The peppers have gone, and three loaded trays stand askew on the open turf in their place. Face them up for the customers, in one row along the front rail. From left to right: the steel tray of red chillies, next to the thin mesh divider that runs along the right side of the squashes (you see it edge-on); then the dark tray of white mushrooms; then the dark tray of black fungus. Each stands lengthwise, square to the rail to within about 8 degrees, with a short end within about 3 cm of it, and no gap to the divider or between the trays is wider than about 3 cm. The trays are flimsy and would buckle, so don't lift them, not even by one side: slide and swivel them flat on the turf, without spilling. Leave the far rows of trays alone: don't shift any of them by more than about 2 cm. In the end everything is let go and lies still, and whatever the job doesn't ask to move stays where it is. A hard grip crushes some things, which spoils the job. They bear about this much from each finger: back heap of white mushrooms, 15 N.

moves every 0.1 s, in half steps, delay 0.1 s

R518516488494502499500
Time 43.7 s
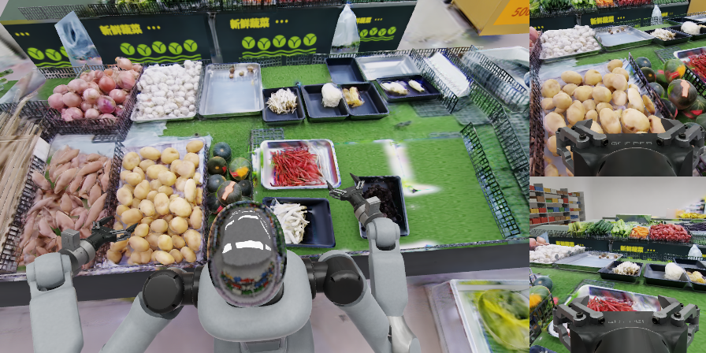C559 R569742399469525592595499533102e594748243 L368742352523558578596499472102e385710212

R535534474488502499500
R547544466486504498500e523444461
R551546464484504498500e528434457
R551552464483502494500
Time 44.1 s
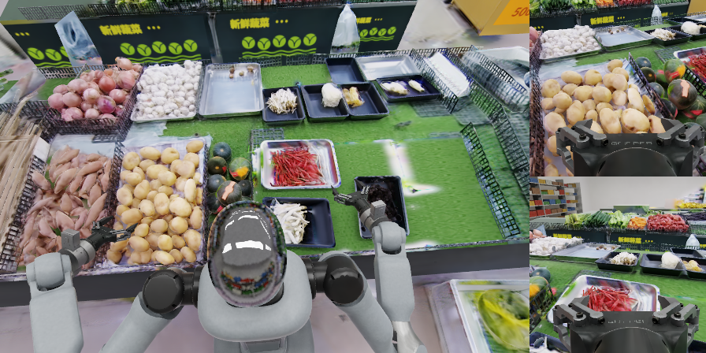C559 R576748394470532590595501531102e595743238 L368742352523558578596499472102e385710212

R533530480490502497500
R531528480490504499500e519454480
R540538469488504499500e523440475
R551550462484504496500
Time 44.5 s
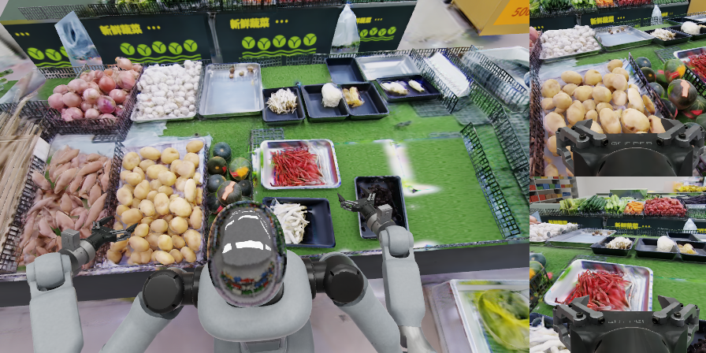C559 R583755389472540588596502529102e598734234 L368742352523558578596499472102e385710212

R531530478488502499500
R531528480490502497500e517458490
R538536470488502497500e518446486
R551550462482506498500
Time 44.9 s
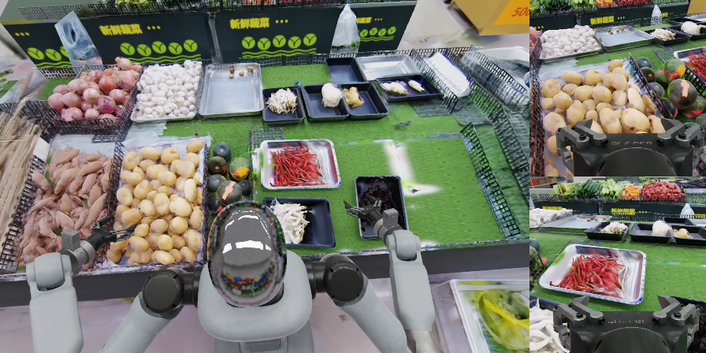C559 R590763383475547584596502528102e601725230 L368742352523558578596499472102e385710212

R531528478490504499500
R531528480492502499500e513462496
R540538471488502499500e517452494
R553548462482506496500
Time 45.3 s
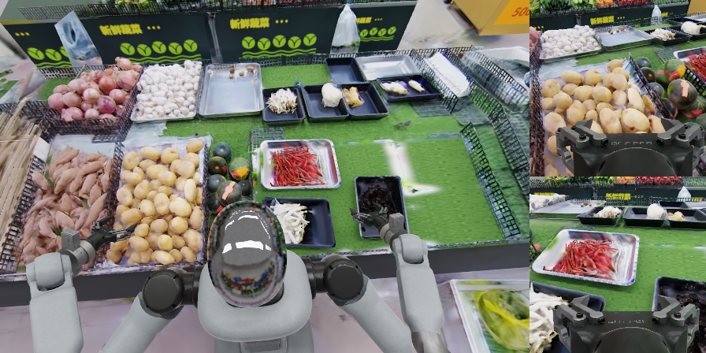C559 R598770378477554581597503525102e603718228 L368742352523558578596499472102e385710212

R531528478490504499500
R529526477490502499500
R540538471488504497500e516458502
R551546464484506496500e520450502
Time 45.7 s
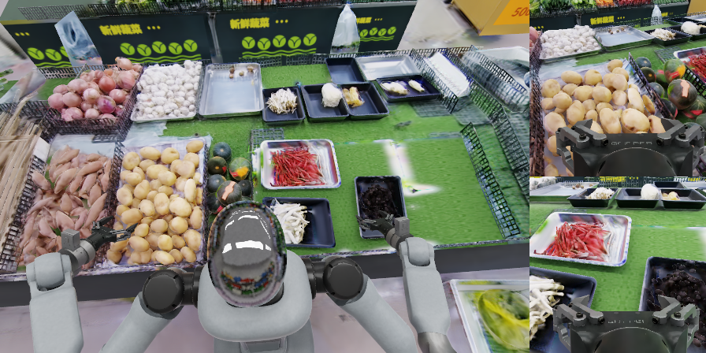C559 R605777372480561577597504522102e605713228 L368742352523558578596499472102e385710212

R549548460482506498500
R551546464484506498500
R547544466486506496500
R547544464484506496500e519464512
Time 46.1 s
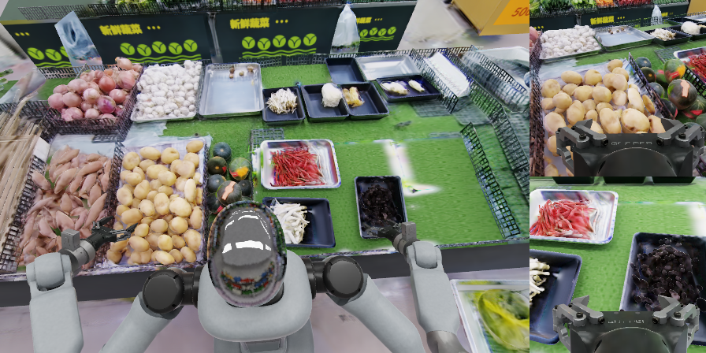C559 R615786365485569570598504518102e608706229 L368742352523558578596499472102e385710212

R547546464482506498500e524458517
R544542467484504496500
R544540467486506496500
R540538469486506496500
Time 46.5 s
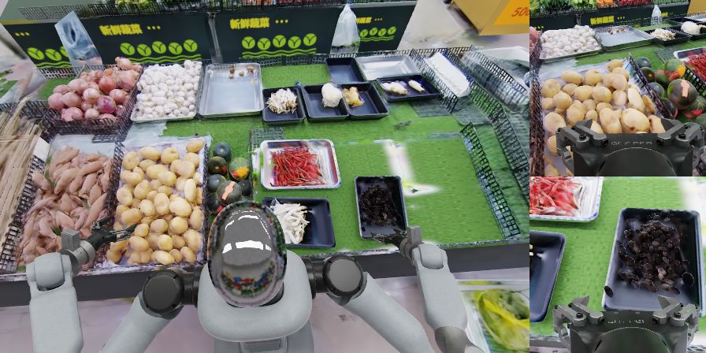C559 R623793359488576564599504514102e611701231 L368742352523558578596499472102e385710212

R536534472486506496500e520472519
R525524481490504499500e520470519
R518520484490502499500
R520516486492502497500
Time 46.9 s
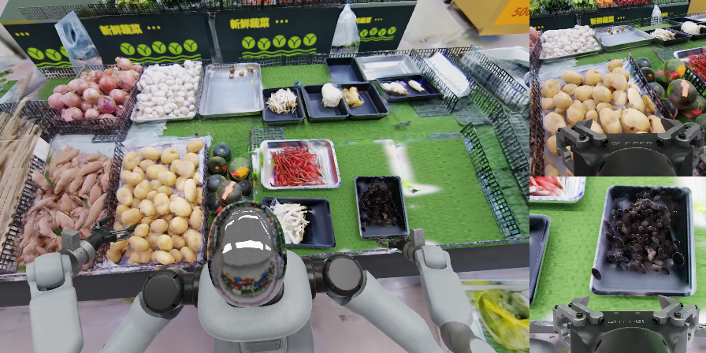C559 R629800354492582557599503510102e614697234 L368742352523558578596499472102e385710212

R515512490494502497500
R513512490494502497500
R511512491494502499500
R511510491e509486511
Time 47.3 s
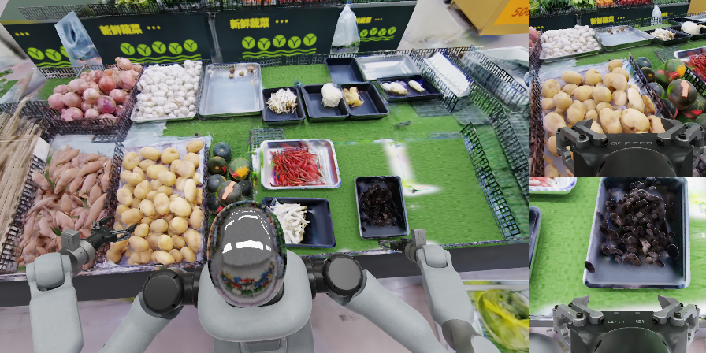C559 R633803352494584553600502508102e615696235 L368742352523558578596499472102e385710212

R511510491496502500500e509486511
R511510489494502497500
R507506495
hold
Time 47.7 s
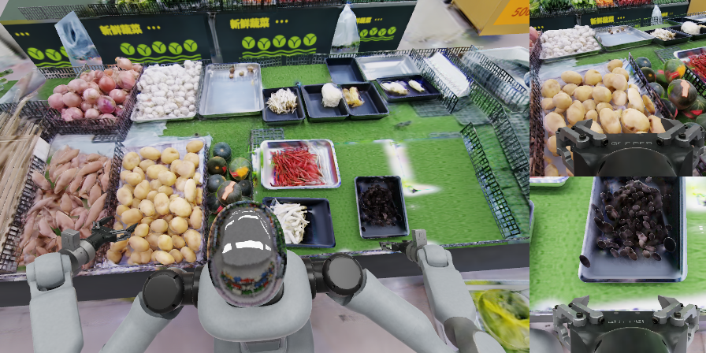C559 R635805350495586551600501507102e617695238 L368742352523558578596499472102e385710212

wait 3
R501526508490502499500
R502552516480502498500
R499562526482498500500
R503566527484500498500e547496591
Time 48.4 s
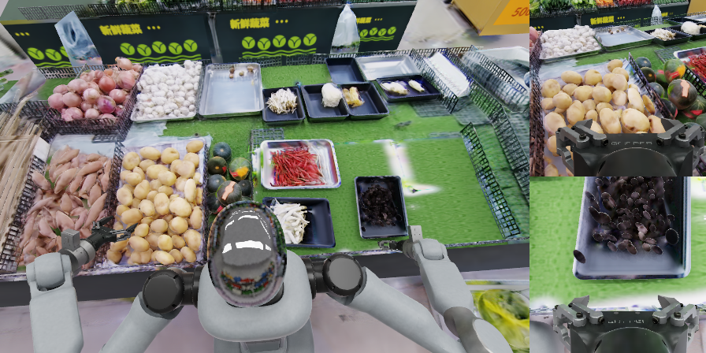C559 R635812352497590543600501506102e621696245 L368742352523558578596499472102e385710212

R506558519486500498500e538488583
R500558518492498499500
R504566519
R499546512
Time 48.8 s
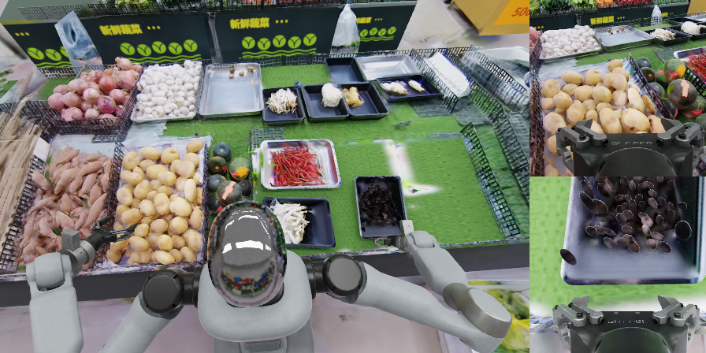C559 R635824357497593537600501505102e628695261 L368742352523558578596499472102e385710212

R500526512
R501520520e512488550
R500510528e512488550
R499504526
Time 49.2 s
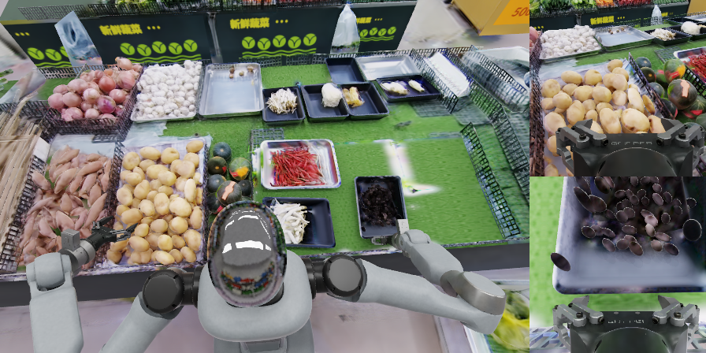C559 R635830361497593537600501505102e631695271 L368742352523558578596499472102e385710212

R496498536500504500500
R490490551502506500500
R488486563504506500500
R486486565504506500500
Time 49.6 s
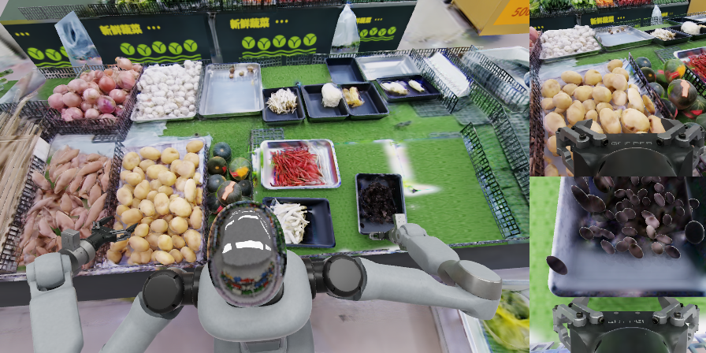C559 R634831366498594535600501501102e632694278 L368742352523558578596499472102e385710212

R488486565504506499500
R490486565504506499500
R492486565502506500500
R494486568502506500500
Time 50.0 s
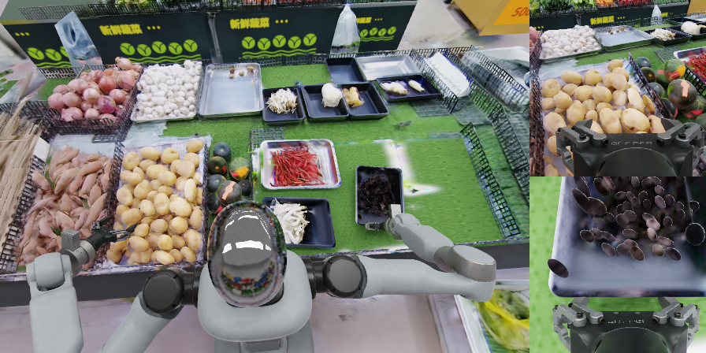C559 R632829377500593536600501495102e633692289 L368742352523558578596499472102e385710212

R496486568504506499500
R496486566504508499500
R498488562502508498500
R500486566502506498500
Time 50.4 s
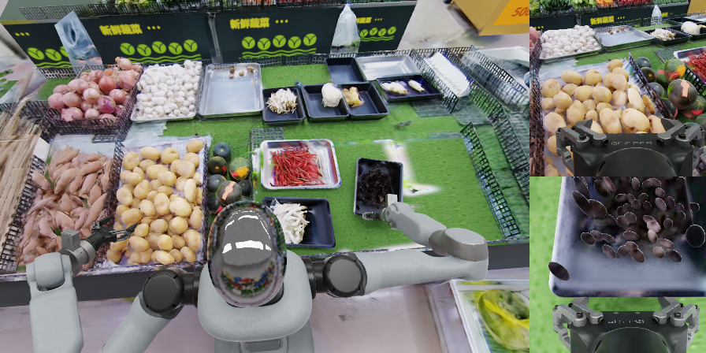C559 R631828388503593536599501489102e632690301 L368742352523558578596499472102e385710212

R501486569504506499500
R503486569504506499500
R504486567504506499500
R506484567504506499500
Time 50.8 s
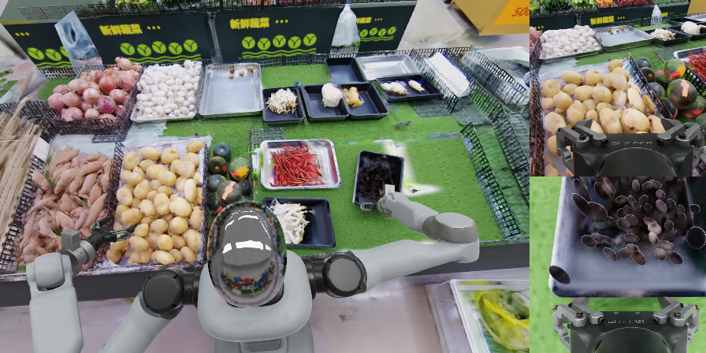C559 R631826399505593536599501484102e629689312 L368742352523558578596499472102e385710212

R506484567504508500500
R508486567502508500500
R512486568502506498500
R512484568504506499500
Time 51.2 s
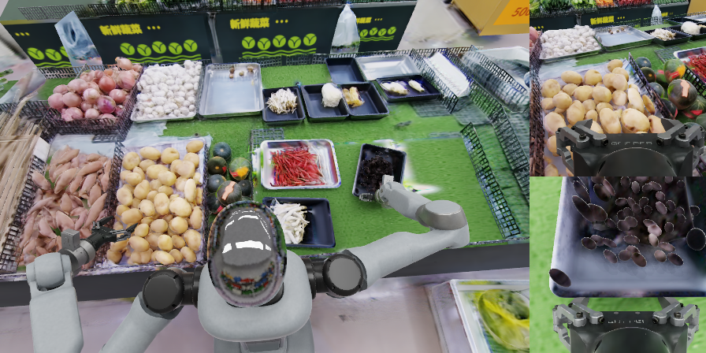C559 R631825411506593535598502478102e626689321 L368742352523558578596499472102e385710212

R512484566504508499500
R512486564502508498500e471494557
R514486566502506498500e466492560
R518484567504504497500
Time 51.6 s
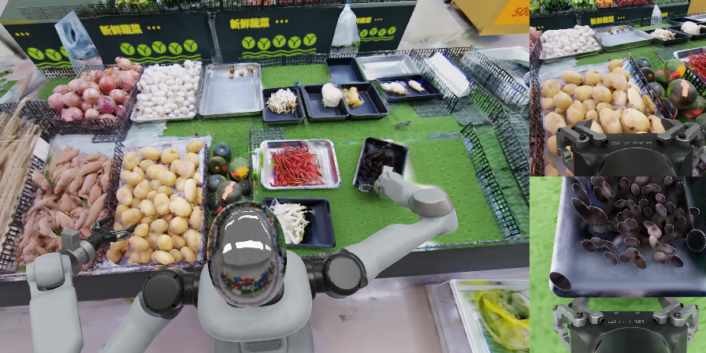C559 R633824422508593535596502473102e621689331 L368742352523558578596499472102e385710212

R520484565504506499500
R517486561502508500500
R520484565504508499500
R520486565504506499500e459508551
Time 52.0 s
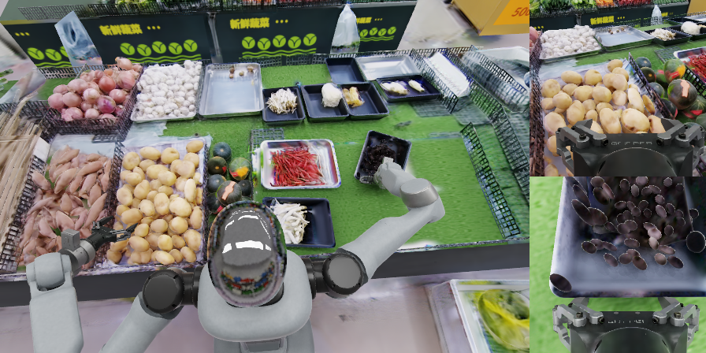C559 R636822431510593535595501469102e616691340 L368742352523558578596499472102e385710212

R513490542e467498540
R518488534502502496500
R518490536
R517488540502504498500
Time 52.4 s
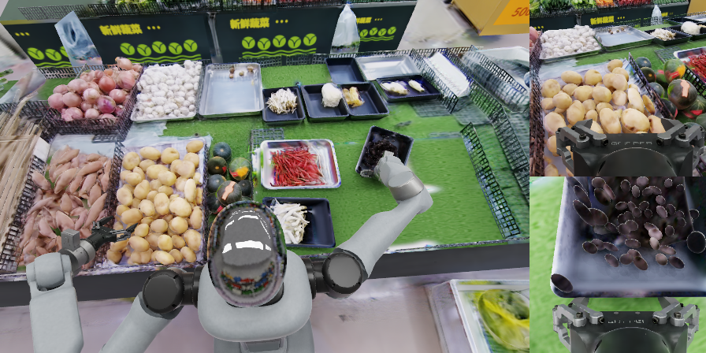C559 R638821440511593535594502466102e609693348 L368742352523558578596499472102e385710212

R510488530
R507490525e477500521
R507492523e475502523
R511490524502500496500
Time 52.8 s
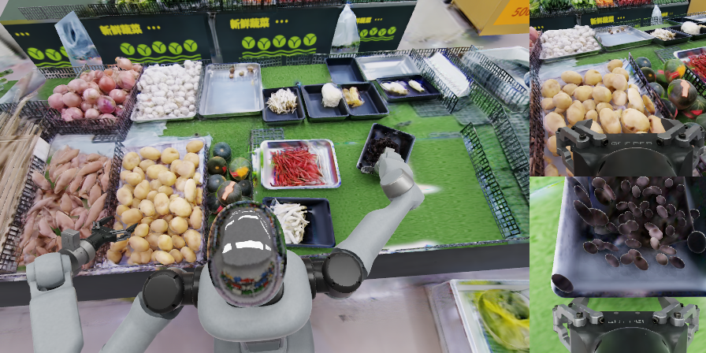C559 R640821444511593535593502464102e605695352 L368742352523558578596499472102e385710212

R511490522
R508492517
R506492519502502500500
R505492521
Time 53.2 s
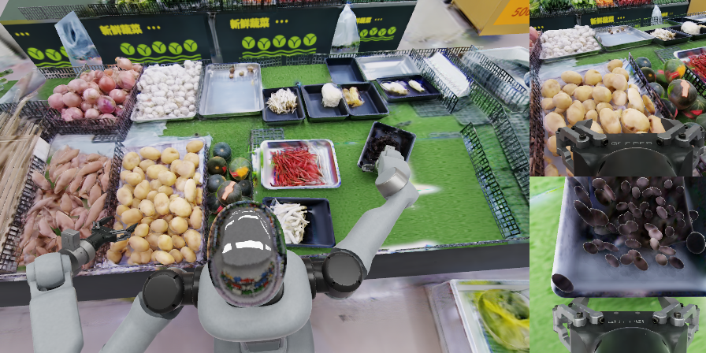C559 R641820447513593535593501464102e603696354 L368742352523558578596499472102e385710212

R506492519
R504492515
R501494510
R499494508
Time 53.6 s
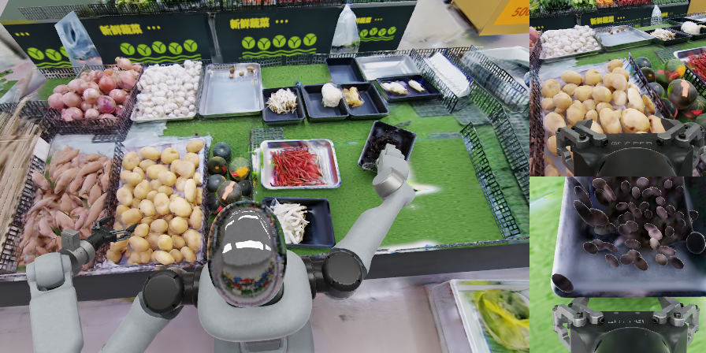C559 R642820448513593535593501463102e601699355 L368742352523558578596499472102e385710212

R499494508
R499494508
R499494508
R499494506
R500496504
hold
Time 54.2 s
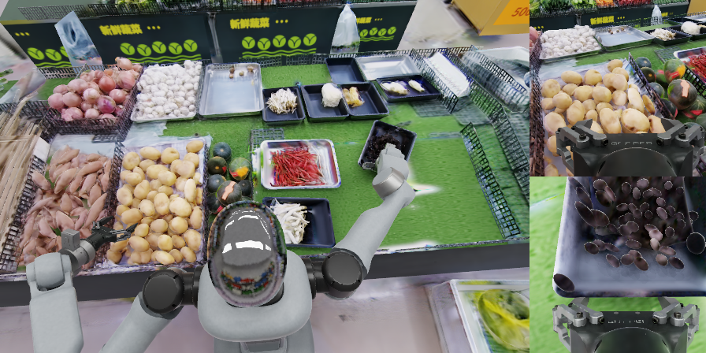C559 R642819449513593536593501463102e601699355 L368742352523558578596499472102e385710212

hold
hold
R494492485
R490482468
R490450454
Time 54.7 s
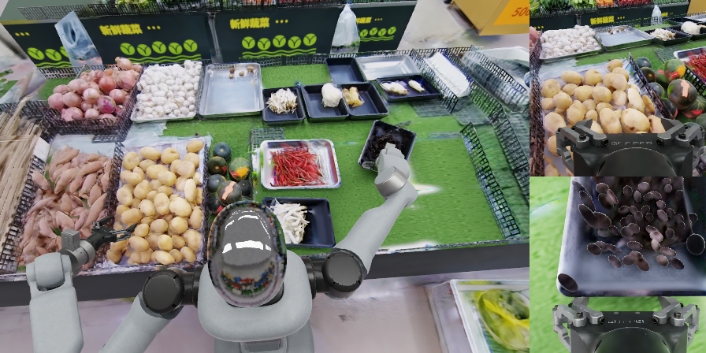C559 R641817449513592537593502463102e603694353 L368742352523558578596499472102e385710212

R486426448
R466420449498502502500
R442430444498504504500
R424468448495502505500
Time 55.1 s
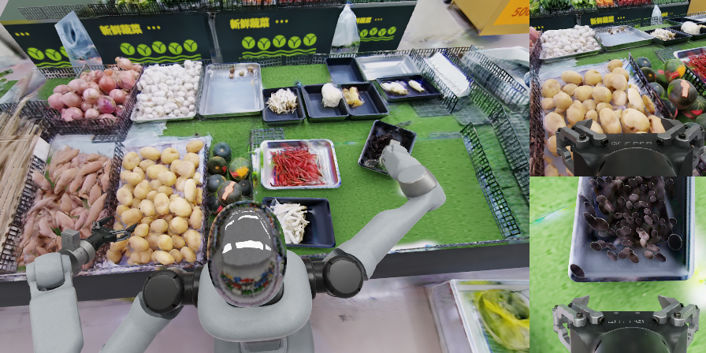C559 R640803442515592537592500462102e612680344 L368742352523558578596499472102e385710212

R423494458497500506500e509466477
R425510456496498503500e504478484
R458510468
R453510472496500503500
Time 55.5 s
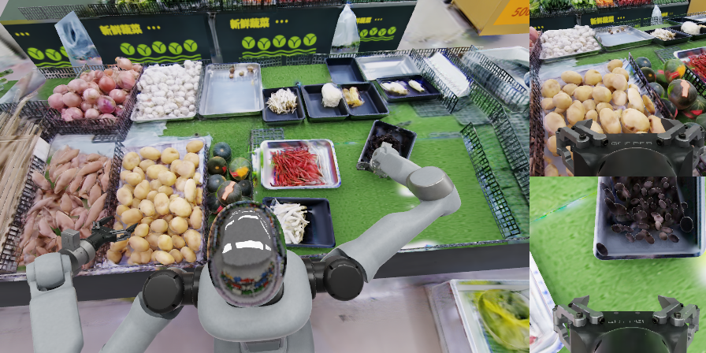C559 R624798434513592536592503461102e615671337 L368742352523558578596499472102e385710212

R444506467
R426508463496500503500
R451508472
R453508472e512510485
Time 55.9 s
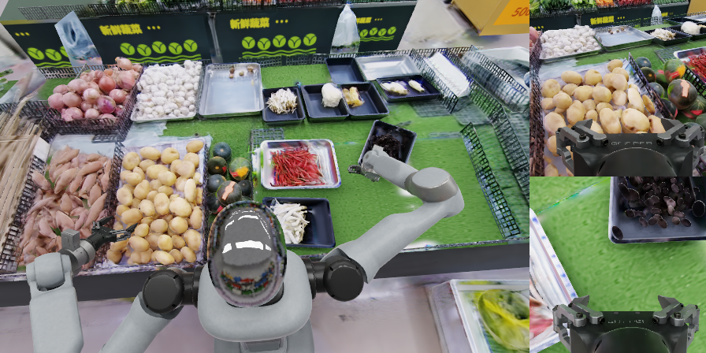C559 R614798430512593535591504459102e616669335 L368742352523558578596499472102e385710212

R444508467498502502500e514512484
R424512462
R451510472
R453508474
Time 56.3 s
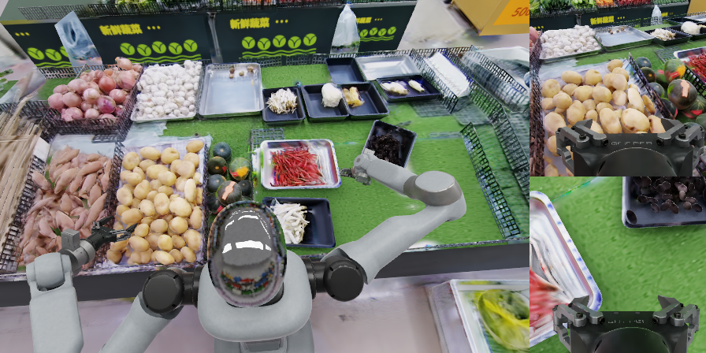C559 R603799425511593535591505458102e618670333 L368742352523558578596499472102e385710212

R443508471498502502500e509518493
R424512462e509522495
R451512472
R453512470496500501500
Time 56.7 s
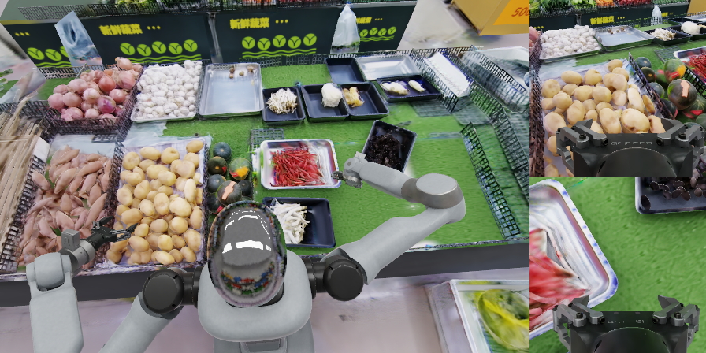C559 R593799421511593535590505457102e618672332 L368742352523558578596499472102e385710212

R443512469496502501500
R426516463496498503500e501524508
R430518463e503530508
R430522463496500503500
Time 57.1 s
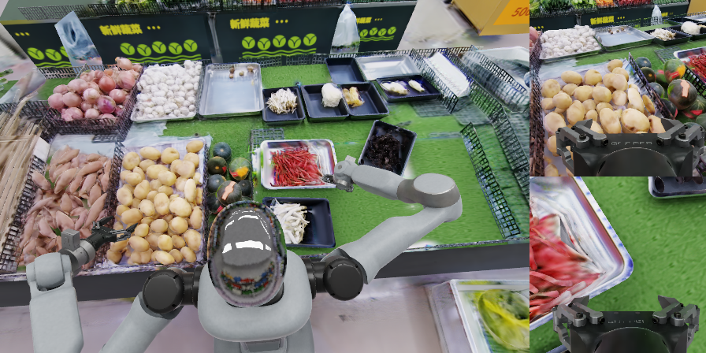C559 R581800417511593534589506456102e618674334 L368742352523558578596499472102e385710212

R434520466
R436518468496500501500
R442520467e496534516
R449520471e501540508
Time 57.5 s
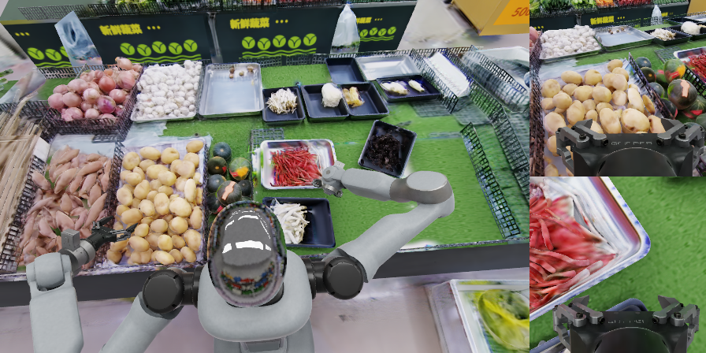C559 R569803412510594533588507454102e616677338 L368742352523558578596499472102e385710212

R463518475
R472514480496500501500
R474512483
R478510483e504528500
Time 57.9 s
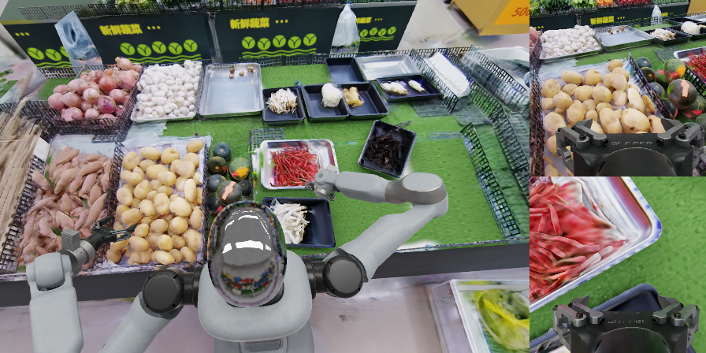C559 R562805409509594532588507453102e615681340 L368742352523558578596499472102e385710212

R480510483e507534495
R484512484
R486510486
R486510486498500500500
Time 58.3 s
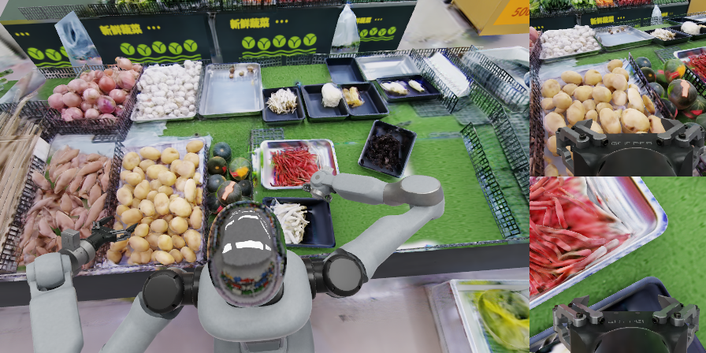C559 R558806408509594532588508453102e615686340 L368742352523558578596499472102e385710212

R484508486e500518500
R490508487e504518497
R495508489
R501506492
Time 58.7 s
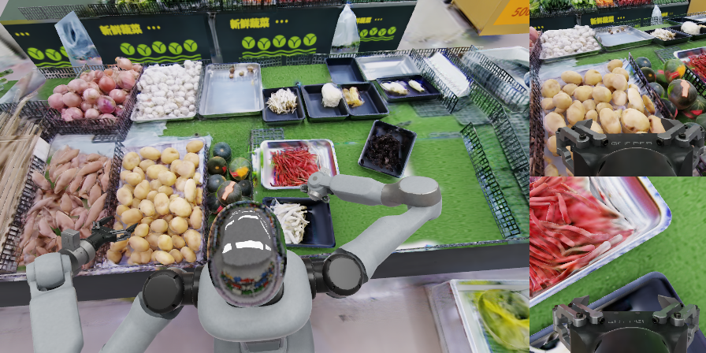C559 R556806407509594532588508453102e615688341 L368742352523558578596499472102e385710212

R501506492
R501506492
R501504494
R500502496
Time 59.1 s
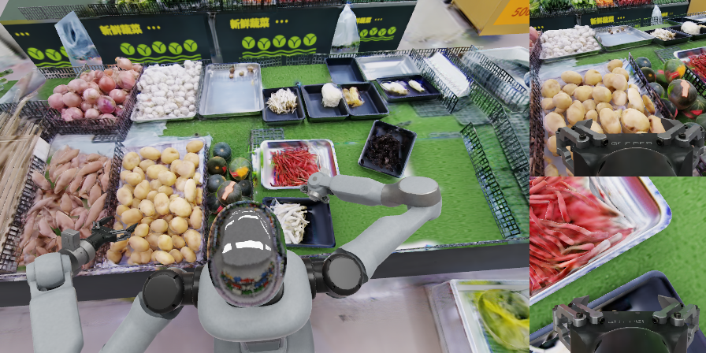C559 R556807406509594532588507453102e615688341 L368742352523558578596499472102e385710212

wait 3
R506528503
R511556507500498502500
R515572510
R514572514
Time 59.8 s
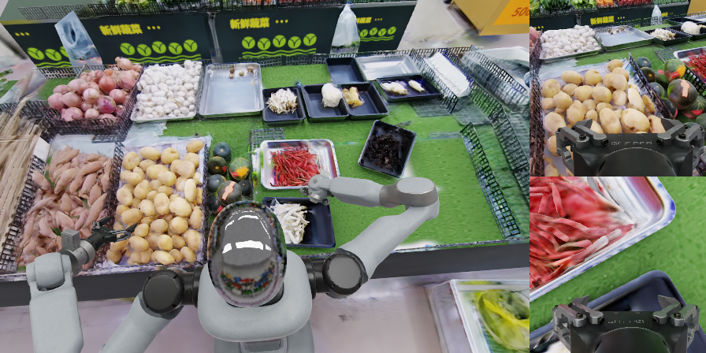C559 R557814407508595532588508454102e614691342 L368742352523558578596499472102e385710212

R507542511
R505522509500498498500
R501518510500492500500
R503516504500482498500e490486513
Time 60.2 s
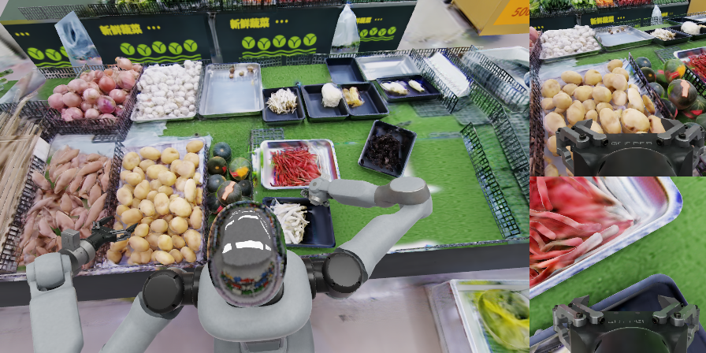C559 R558822409508595531589508454102e612694345 L368742352523558578596499472102e385710212

R507508505500476496500e493476509
R507500505500476496500
R510500503500480496500
R524500501500490496500
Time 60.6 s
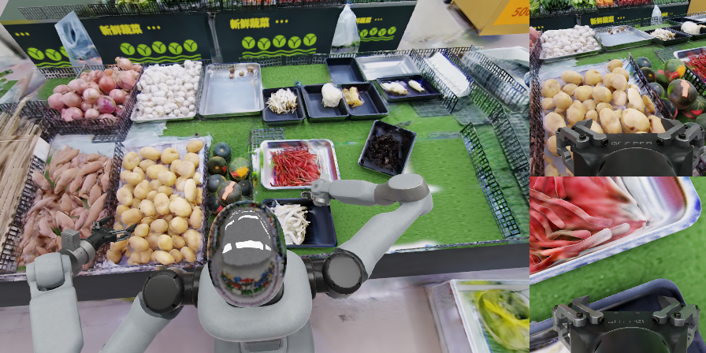C559 R558824409504595532595506471102e611691346 L368742352523558578596499472102e385710212

R538502501500496498500
R552502502500496498500e510478487
R562502504500496496500e510476487
R568502504500496496500
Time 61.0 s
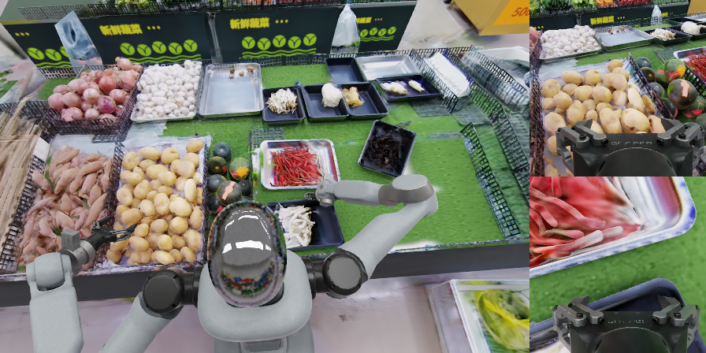C559 R564824409502595533597506476102e613689343 L368742352523558578596499472102e385710212

R566500506500496496500
R565500508500494496500
R563500512500494496500
R565500514500494496500
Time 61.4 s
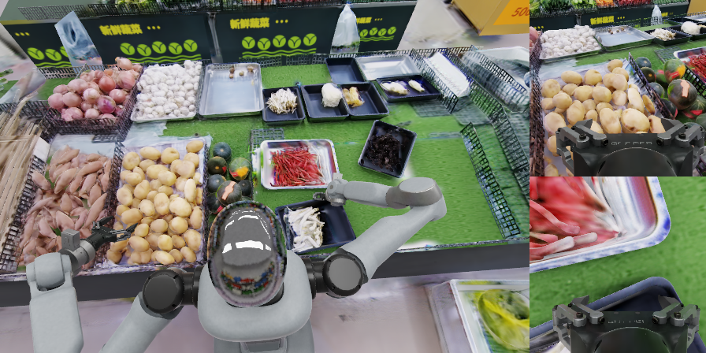C559 R573824409501595532598505481102e616687340 L368742352523558578596499472102e385710212

R564498516500492496500
R566498520500492496500
R564498522502490496500
R565496524503488494500
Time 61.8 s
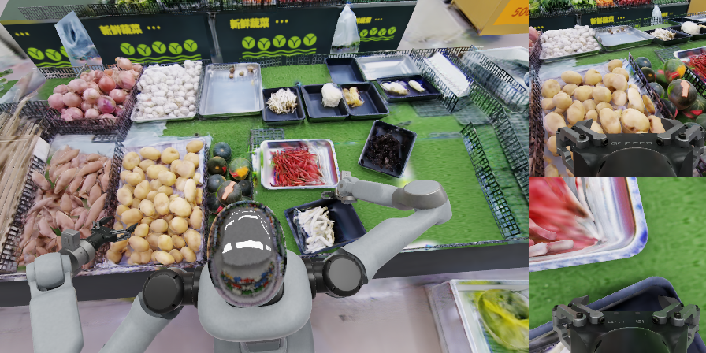C559 R585824412500595532599504490103e618686336 L368742352523558578596499472102e385710212

R566498522501488494500
R564498524501488494500
R565498526501486494500
R563498528501482492500
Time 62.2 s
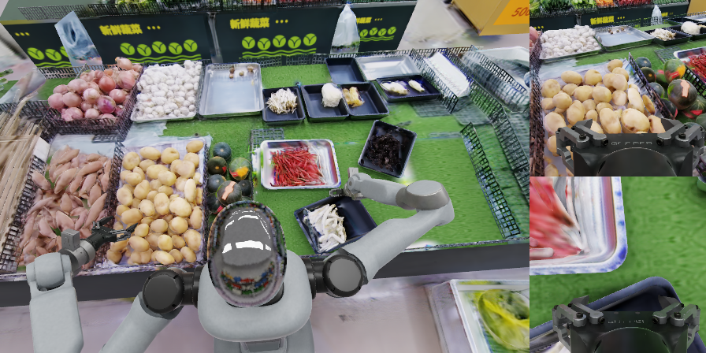C559 R594823417498594533600502501103e619685336 L368742352523558578596499472102e385710212

R561500530501480492500
R553500529501478492500
R551500529501476490500e478490530
R543500528501472492500e476488533
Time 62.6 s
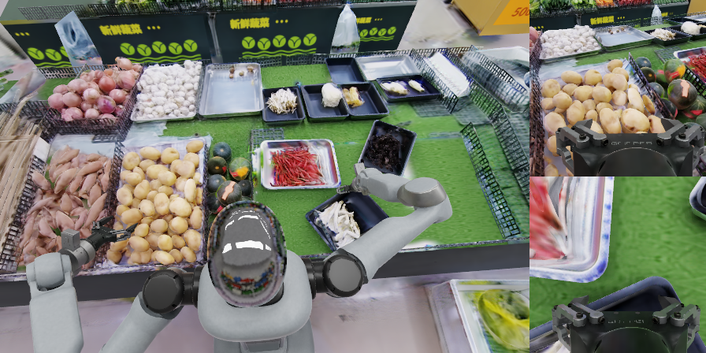C559 R603823422495594533598499517103e617684338 L368742352523558578596499472102e385710212

R539498527501470490500
R537498523499470490500
R530498520499470490500
R518496520501468490500
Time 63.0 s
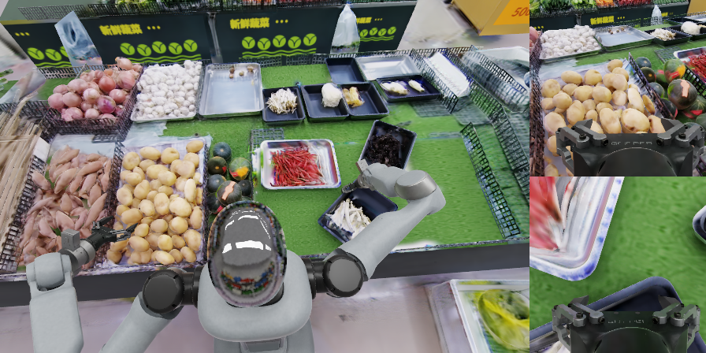C559 R608822426492595531592495539103e612683344 L368742352523558578596499472102e385710212

R512498518501466492500
R507498511499464494500
R503498506499464492500
R500498500501468492500
